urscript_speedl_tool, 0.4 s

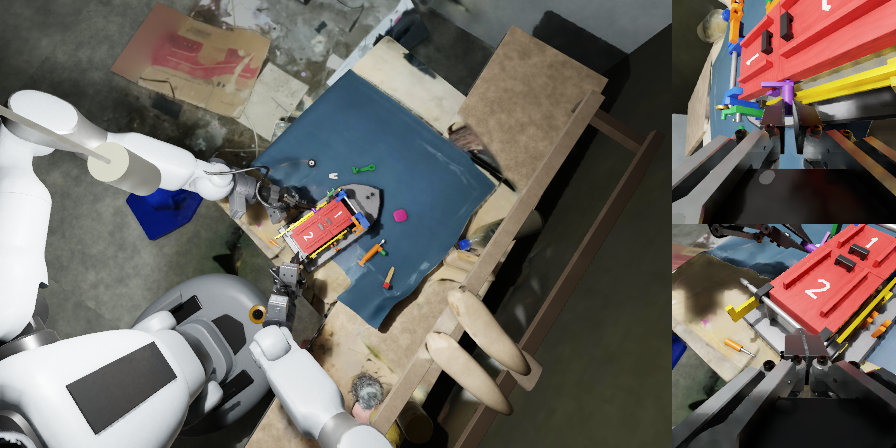R -109 1020 48, 13 63 77, 99 0 -16, 0. L -73 1027 188, 83 55 -14, -55 74 -39, 10. Camera 1087, 0 99 13, 100 0 0

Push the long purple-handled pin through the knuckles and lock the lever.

speedl(in_tool([-0.001, 0.000, 0.000, 0.00, 0.00, 0.00]), a=5) # right
rq_move(255) # right
speedl(in_tool([0.001, -0.004, -0.002, -0.29, 0.01, -0.23]), a=5) # left
rq_move(255) # left
